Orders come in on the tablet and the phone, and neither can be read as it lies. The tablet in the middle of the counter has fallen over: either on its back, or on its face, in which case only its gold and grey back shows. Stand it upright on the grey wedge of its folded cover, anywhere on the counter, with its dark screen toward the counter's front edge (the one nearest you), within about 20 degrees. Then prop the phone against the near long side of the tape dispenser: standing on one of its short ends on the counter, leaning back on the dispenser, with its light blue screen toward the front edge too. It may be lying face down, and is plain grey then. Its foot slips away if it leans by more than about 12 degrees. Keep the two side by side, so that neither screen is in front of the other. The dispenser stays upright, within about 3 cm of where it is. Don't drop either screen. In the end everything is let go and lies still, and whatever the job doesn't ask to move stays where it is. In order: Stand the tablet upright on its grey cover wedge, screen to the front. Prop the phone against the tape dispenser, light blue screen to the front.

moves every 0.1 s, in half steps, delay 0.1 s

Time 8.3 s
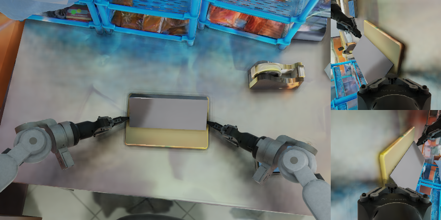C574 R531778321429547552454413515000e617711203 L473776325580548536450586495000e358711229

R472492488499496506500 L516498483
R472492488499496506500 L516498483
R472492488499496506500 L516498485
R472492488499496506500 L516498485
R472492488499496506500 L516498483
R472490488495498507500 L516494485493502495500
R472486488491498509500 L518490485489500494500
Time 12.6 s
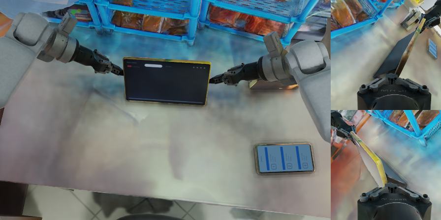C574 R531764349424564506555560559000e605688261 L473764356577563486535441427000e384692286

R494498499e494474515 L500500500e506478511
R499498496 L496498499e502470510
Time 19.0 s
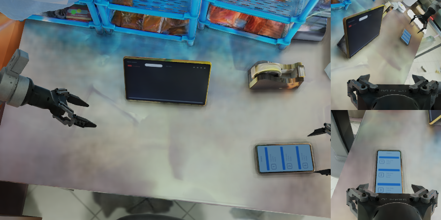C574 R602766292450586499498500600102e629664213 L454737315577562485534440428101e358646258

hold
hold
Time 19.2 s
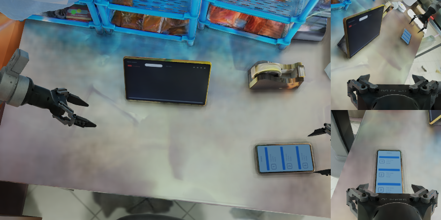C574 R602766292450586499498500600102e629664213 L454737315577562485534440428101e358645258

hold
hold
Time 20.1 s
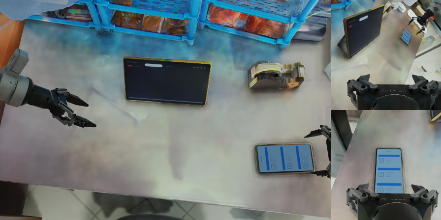C574 R600771291450587499499501600102e628665214 L454736315577562485534440428101e359645258

R480532501
R479534497500496500500
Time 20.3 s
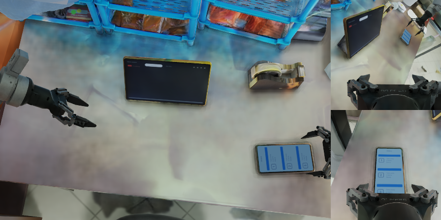C574 R599774292450587499499500600102e628665215 L454736315577562485534440428101e359645258

R486520498
R486514500
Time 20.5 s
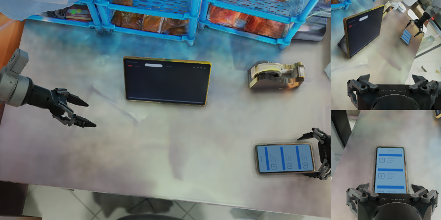C574 R598777291450587499498500600102e628665217 L454736315577562485534440428101e359645258

R486516502
R486516500
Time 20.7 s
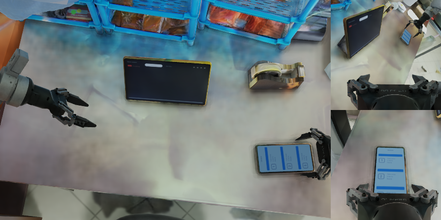C574 R597779291450587499498500600102e628666217 L454736315577562485534440428101e359645258

R488512500
R490510502
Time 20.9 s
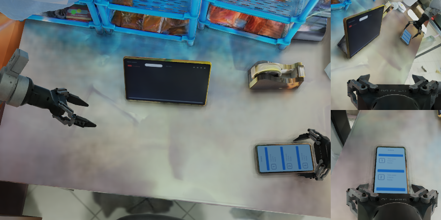C574 R596780291450587499498500600102e628666218 L454736315577562485534440428101e359645258

R490510502
R492510501
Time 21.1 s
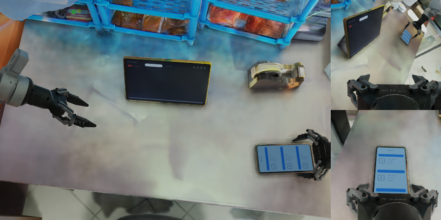C574 R595781291450587498497500600102e628666218 L454736315577562485534440428101e359645258

R492510501
R492508501
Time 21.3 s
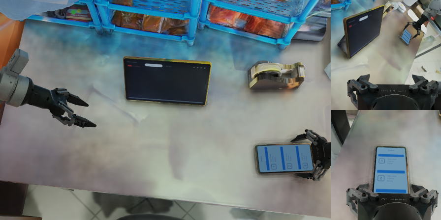C574 R595782291450587498497500600102e628666219 L454736315577562485534440428101e359645258

R494504501500500500460
R496500501500500500460
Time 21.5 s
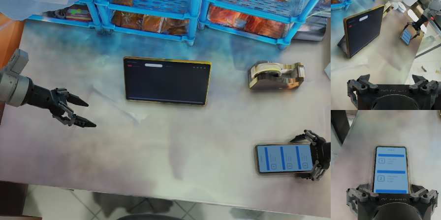C574 R594783291450587498497500600097e628666219 L454736315577562485534440428101e359645258

R496500501500500500468
R496500501500500500473
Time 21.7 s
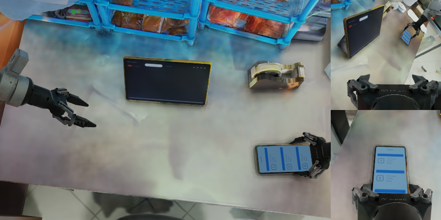C574 R594783291450587499498500600088e628666219 L454736315577562485534440428101e359645258

R496500501500500500473
R496500501500500500473
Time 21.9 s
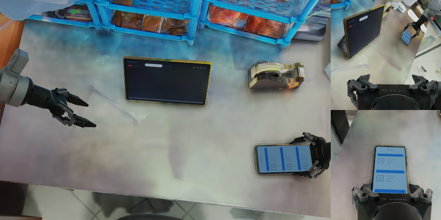C574 R594783291450587499498500600088e628666219 L454736315577562485534440428101e359645258

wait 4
R500468502502498498490
R499436504504496497490
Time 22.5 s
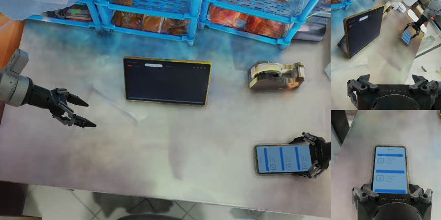C574 R594782291451587498497501600088e628666219 L454736315577562485534440428101e359645258

R495424519513490492490
R493432530520484485490
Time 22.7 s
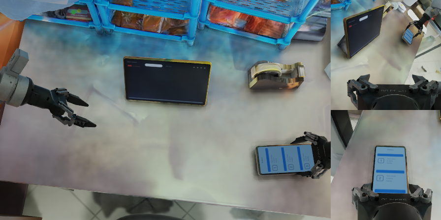C574 R594776291453588498495500600088e628665216 L454736315577562485534440428101e359645258

R485438531521478482490
R485440531523476482490
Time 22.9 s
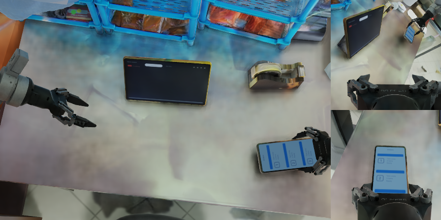C574 R594770293459591501488494599088e629664213 L454736315577562485534440428101e359645258

R485440531525476480490e501504471
R485442533525476480490
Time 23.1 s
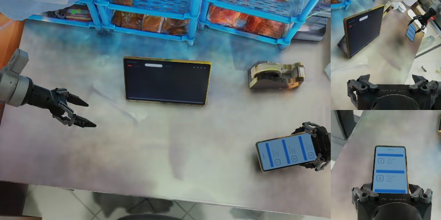C574 R593765296466594505479487597088e629663210 L454736315577562485534440428101e359645258

R483442533523476482490
R487444531523476480490
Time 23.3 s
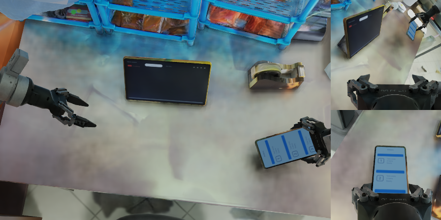C574 R592760299472595510469481593088e629663208 L454736315577562485534440428101e359645258

R487442531525476478490
R485442531525476480490
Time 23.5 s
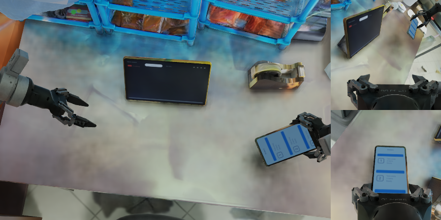C574 R591755302479597515460477589088e629663207 L454736315577562485534440428101e359645258

R485442531523474480490
R489442530523476480490
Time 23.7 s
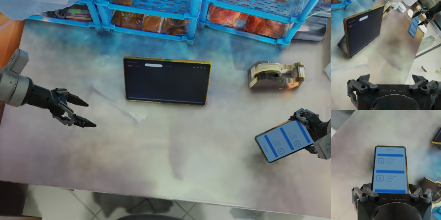C574 R590750305485596521450474583088e629663206 L454736315577562485534440428101e359645258

R487440531525476480490
R487442531525476478490
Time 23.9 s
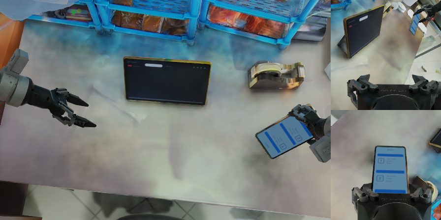C574 R589745308490596528441472576088e629663205 L454736315577562485534440428101e359645258

R485442531525474478490
R485442531525474480490e500512490
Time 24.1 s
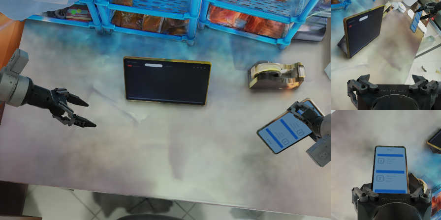C574 R588740311495594535432471568088e629663204 L454736315577562485534440428101e359645258

R487444531523476480490e500512490
R488450528523476480490
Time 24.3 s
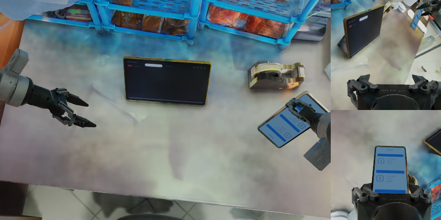C574 R587734314499590543424472559088e629663203 L454736315577562485534440428101e359645258

R486464529523476480490
R488476526523476480490
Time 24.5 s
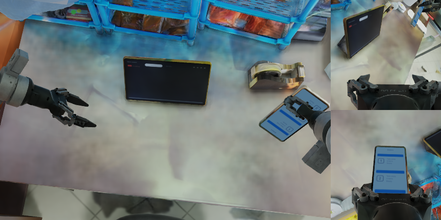C574 R586730317502587550417473549088e629664203 L454736315577562485534440428101e359645258

R488504526523476478490
R489530522521476478490
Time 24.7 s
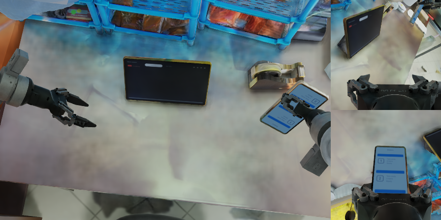C574 R585728321504581558411476539088e629665202 L454736315577562485534440428101e359645258

R487552518519476481490
R489558520521478480490
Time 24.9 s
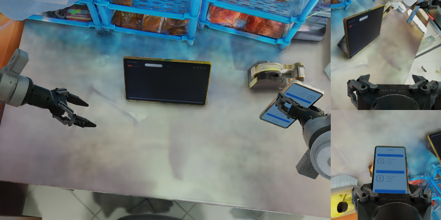C574 R584731324505576565406481529088e629665201 L454736315577562485534440428101e359645258

R491560518517480481490
R492554511514484484490
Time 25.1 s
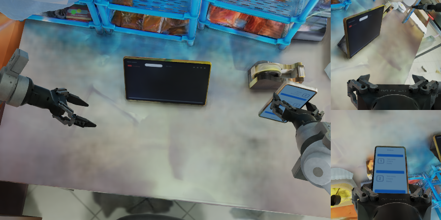C574 R583737327505570571403486520088e629666201 L454736315577562485534440428101e359645258

R494542513512486488490
R499524506505492495490
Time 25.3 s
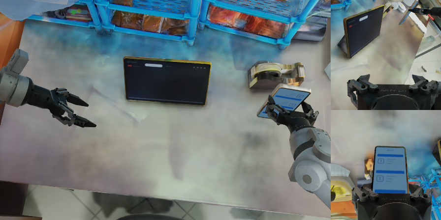C574 R581741328504566575401491513088e629667202 L454736315577562485534440428101e359645258

R503518508505496495490
R502514512507494493490
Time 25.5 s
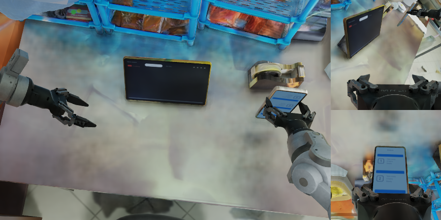C574 R581744328503564576401492511088e629667203 L454736315577562485534440428101e359645258

R499522508505494493490
R504514510505496493490
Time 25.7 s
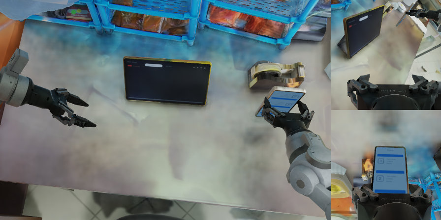C574 R581746329503563578400495508088e629667204 L454736315577562485534440428101e359645258

R503510508505496495490
R503508508505496495490e500510500
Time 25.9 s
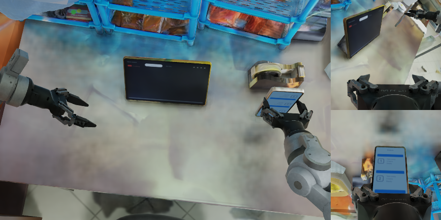C574 R580747330503561579400497506088e629667205 L454736315577562485534440428101e359645258

R503510508503496495490
R503508508504498497490
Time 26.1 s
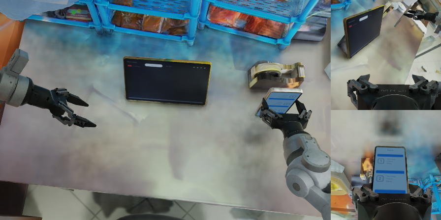C574 R580748330502560580400498504088e629668205 L454736315577562485534440428101e359645258

R504506510506498497490
R503502508
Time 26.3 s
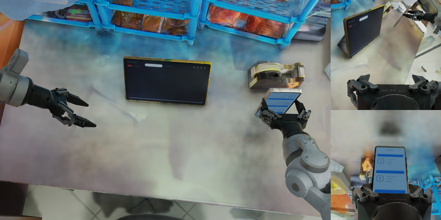C574 R580749331502559581400499503088e629669205 L454736315577562485534440428101e359645258

R505500503
R505496503
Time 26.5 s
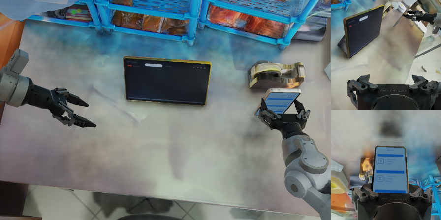C574 R580750331502559581400499502088e629669206 L454736315577562485534440428101e359645258

R505496503
R505496503
R505496503
R505496503
R503496504
R502498502
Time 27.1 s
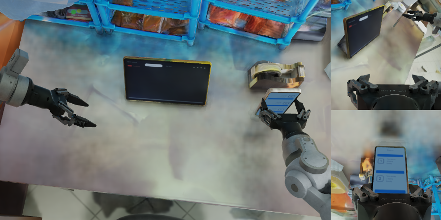C574 R580750331502558581400500502088e629669206 L454736315577562485534440428101e359645258

hold
hold
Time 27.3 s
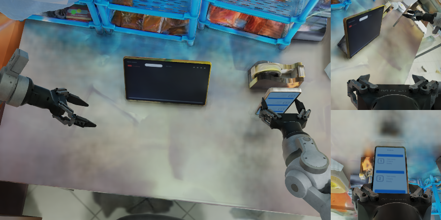C574 R580749331502558581400500503088e629669206 L454736315577562485534440428101e359645258

hold
R500506526
R500510553
R500512565
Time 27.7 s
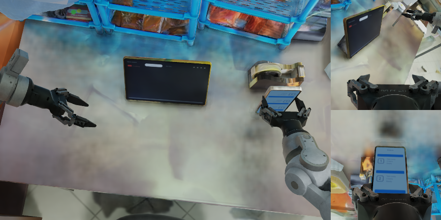C574 R581750334502558581400500503088e629669209 L454736315577562485534440428101e359645258

R501512557
R500510540
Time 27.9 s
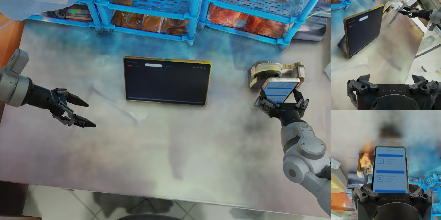C574 R581751341502558581400500503088e628669215 L454736315577562485534440428101e359645258

R499508533
R499510529
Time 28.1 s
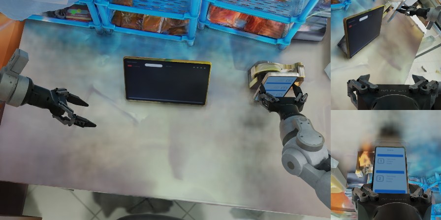C574 R581752344502558581400500503088e628669219 L454736315577562485534440428101e359645258

R500510524500500498490
R499506516
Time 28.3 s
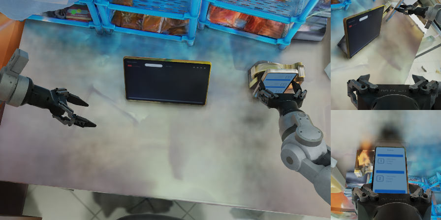C574 R581753347502558581400500503088e627669221 L454736315577562485534440428101e359645258

R500506510e497512509
R500508510e499512506
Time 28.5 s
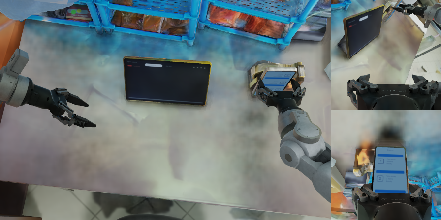C574 R581753348502558581400500503088e627670223 L454736315577562485534440428101e359645258

R499512508
R499508506
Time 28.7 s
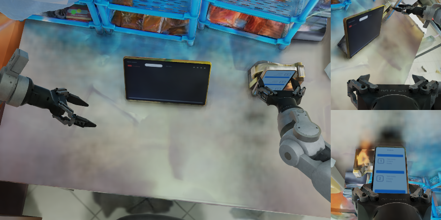C574 R581754349503558581400500503088e627671223 L454736315577562485534440428101e359645258

R499508504
R498510502
